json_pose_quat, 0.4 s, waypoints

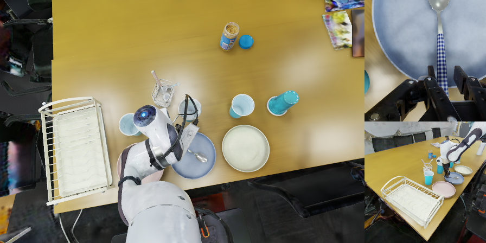R 520 -79 53, -18 -19 -97, -73 68 0, 32. Camera 433 -97 864, 22 -3 -98, -22 -98 -2
{"arm": {"position": [0.520, -0.079, 0.053], "rotation": [0.120, 0.396, -0.909, 0.054], "gripper": 0.032}}

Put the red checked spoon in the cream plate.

{"arm": {"position": [0.614, -0.069, 0.152], "rotation": [-0.026, 0.316, -0.948, 0.004]}}
